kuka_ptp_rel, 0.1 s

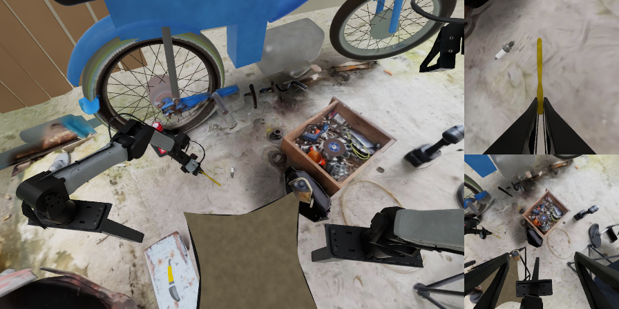R joints -14 77 98 -84 -5 -11, 272 -450 758, 46 -2 -89, -3 -100 1, 98. L joints -19 209 139 -16 41 107, 348 164 35, -17 -64 -75, -82 52 -26, 10. Camera -95 -92 1032, 48 9 -87, 10 -99 -4

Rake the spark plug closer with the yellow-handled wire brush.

L: PTP_REL {A1 -0.33, A2 0.06, A3 0.27, A4 2.48, A5 0.83, A6 -2.73}
L: GRIP(0.0)
